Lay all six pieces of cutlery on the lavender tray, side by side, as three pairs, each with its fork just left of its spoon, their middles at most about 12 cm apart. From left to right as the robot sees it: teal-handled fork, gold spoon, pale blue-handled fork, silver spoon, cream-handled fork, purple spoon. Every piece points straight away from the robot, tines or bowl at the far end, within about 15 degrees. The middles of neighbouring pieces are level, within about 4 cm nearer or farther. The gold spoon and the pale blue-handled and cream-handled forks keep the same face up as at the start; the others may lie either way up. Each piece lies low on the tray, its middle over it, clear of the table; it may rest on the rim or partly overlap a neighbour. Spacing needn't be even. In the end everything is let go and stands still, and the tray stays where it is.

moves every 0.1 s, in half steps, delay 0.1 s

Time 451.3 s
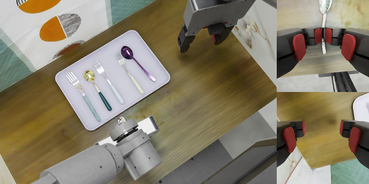C576 R558729355499600500403499476106e589592301 L494756267501600501592499540008e459598229

L501502498500502500496
L500502500501500498492
L501504498
hold
L500502500e492508504
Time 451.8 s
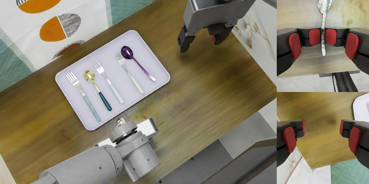C576 R558729355499600500403499476106e589592301 L494757266501600501592498539002e459598229

L499504502e492510504
hold
L501502498
L500504500
L500504500
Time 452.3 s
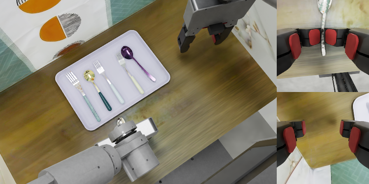C576 R558729355499600500403499476106e589592301 L494757267501600501592498539002e458599229

L500500500
L500500500
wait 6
L501498498
L504496498
L502492497
L502486497
L502480497
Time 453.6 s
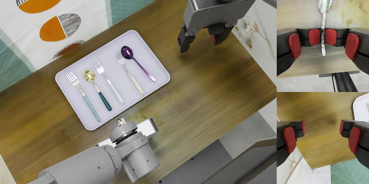C576 R558729355499600500403499476106e589592301 L495757266501600501592498539002e458599229

L501476498
L500470500
L500466500
L500466500
L502466501
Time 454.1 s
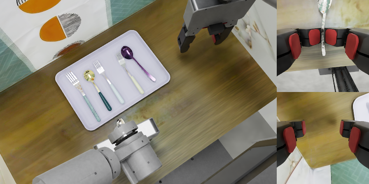C576 R558729355499600500403499476106e589592301 L494750265501600500592499539002e457596226

L500480500
L500494500e511490495
Le511494498
hold
hold
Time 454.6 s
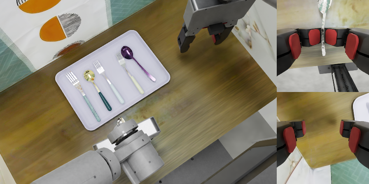C576 R558729355499600500403499476106e589592301 L495747265501600500592499539002e457594224

hold
L497490515
L494480530501498498499
L493476553505496493499
L489476570506494492499
L488478581504494491499e490518510
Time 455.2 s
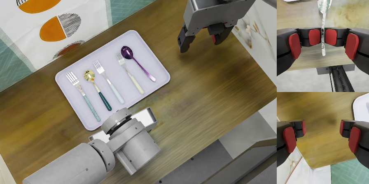C576 R558729355499600500403499476106e589592301 L494742273504600503591495541002e454595225

L487482583504494491499e494522515
L487490583504494491499
L487496583504494491499
L487502583504494491499
L487506583504494491499
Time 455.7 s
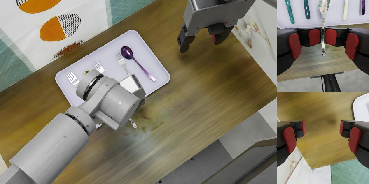C576 R558729355499600500403499476106e589592301 L490739296513599508588485546002e451604230

L488514581504492491499
L488520581504492491499
L489526577504494491499
L489530577504494491499
L493530556503496492499
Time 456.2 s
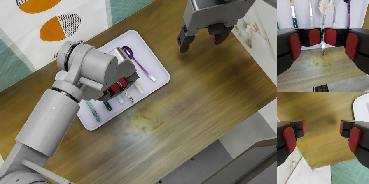C576 R558729355499600500403499476106e589592301 L487742319520597514583475550002e451621238

L497528537
L499526516
L503528499e496516502
L499520497e489506498
L497514501
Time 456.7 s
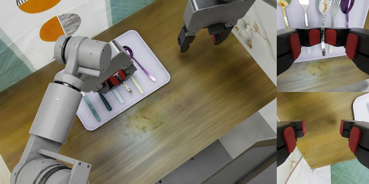C576 R558729355499600500403499476106e589592301 L486749326522596515582473551002e454633242

L502506501501500498531
L499500502501500498531
L499492502500500500537
L502486501
L501476498500500500517
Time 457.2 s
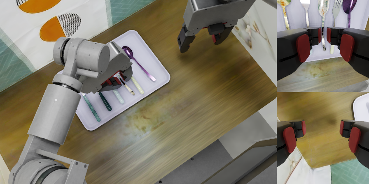C576 R558729355499600500403499476106e589592301 L486750326523596515582473551034e453633242

L500466500500500500524
L501460503500500500528
L502458501500500500535
L503464499500500500525e499478494
L500472500502500501516
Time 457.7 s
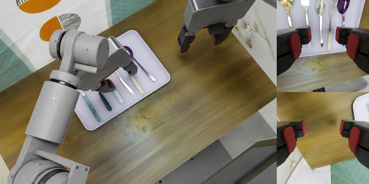C576 R558729355499600500403499476106e589592301 L486741326523596514582473551089e454629241

L486484485501502503513
L473492472498502503508
L449492451497502505500
L431488431497504508500
L419484423496506509500
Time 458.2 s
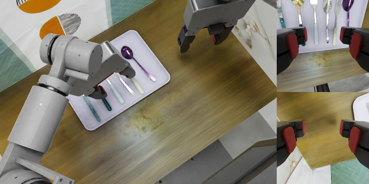C576 R558729355499600500403499476106e589592301 L479737317520597513584476550106e447621236

L419486420495506511500
L415486418495506511500
L415486418495506511500
L415486418495504511500e471448444
L418486418495504511500e473452443
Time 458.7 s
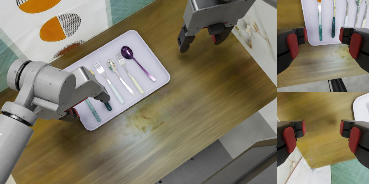C576 R558729355499600500403499476106e589592301 L457734295511599507588487546106e435607223

L418486418496506509500
L418486418496506509500
L428488429496506509500
L440490439496504509500
L456494455497502505500
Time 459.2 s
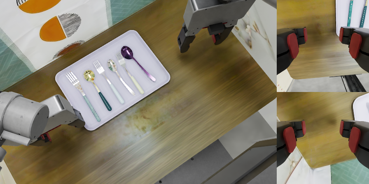C576 R558729355499600500403499476106e589592301 L437731275502600502591497542106e427599209

L469494471498502503500
L486496485
L495498497
hold
hold
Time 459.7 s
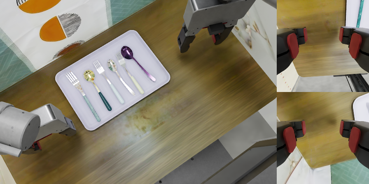C576 R558729355499600500403499476106e589592301 L431730269500600500591500541106e426597205

hold
hold
hold
hold
hold
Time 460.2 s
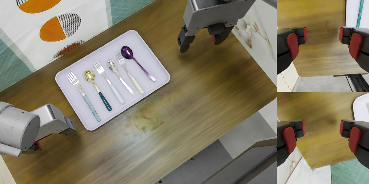C576 R558729355499600500403499476106e589592301 L431730269500600500591500541106e426597205

hold
hold
hold
hold
hold
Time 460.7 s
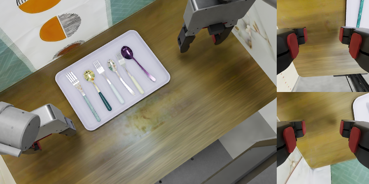C576 R558729355499600500403499476106e589592301 L431730269500600500591500541106e426597205

done
